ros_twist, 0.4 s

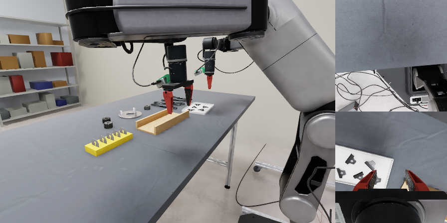R 237 -272 177, -5 1 -100, -30 95 2, 57. L 179 223 184, -8 -5 -100, -16 -98 7, 98. Camera -85 760 353, 48 -82 -30, -86 -51 0

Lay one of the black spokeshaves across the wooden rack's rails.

right_twist: {linear: {x: 0.241, y: -0.007, z: -0.086}, angular: {x: 0.05, y: -0.07, z: -0.24}}
right_gripper: {position: 0.054}
left_twist: {linear: {x: 0.000, y: 0.000, z: 0.000}, angular: {x: 0.00, y: 0.00, z: 0.00}}
left_gripper: {position: 0.098}
